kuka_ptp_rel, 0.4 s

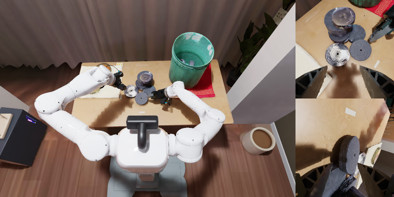R joints -42 -47 21 -78 -65 -47 2, 456 -32 55, 12 77 -62, -15 63 76, 46. L joints -23 -33 33 -103 -89 46 -12, 471 154 201, 30 -36 -88, -77 -64 0, 58. Camera -191 -34 1238, 47 1 -88, 0 -100 -2

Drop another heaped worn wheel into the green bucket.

R: PTP_REL {A1 2.22, A2 -1.94, A3 -4.92, A4 2.45, A5 0.49, A6 2.76, A7 -2.32}
R: GRIP(45.3)
L: GRIP(58.4)
